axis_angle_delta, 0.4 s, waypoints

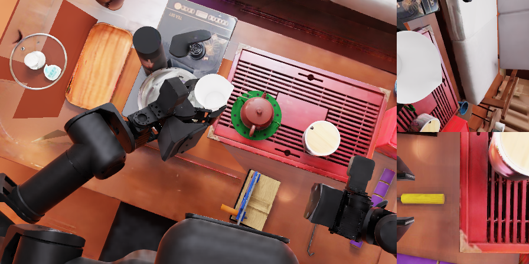R 222 -289 87, 10 -2 -99, -11 -99 1, 45. L 407 56 216, 62 -64 -46, -67 -74 13, 73. Camera 156 37 1252, 15 3 -99, 21 -98 0

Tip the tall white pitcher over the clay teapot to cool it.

right position: 0.0 0.0 0.1; rotation: 0.01 -0.78 -0.63 0.1; gripper: 4.6
left position: 3.3 -8.8 -2.2; rotation: -0.25 0.22 -0.94 0.4; gripper: 3.3
